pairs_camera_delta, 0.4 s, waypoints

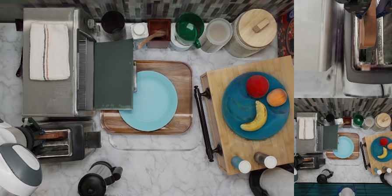R -340 125 816, 0 4 100, 5 100 -4, 17. Camera 1082, 0 -4 -100

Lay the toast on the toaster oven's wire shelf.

position x=+20 y=-9 z=-69 rotation rx=-5.8 ry=-6.6 rz=+10.0 grip=-17
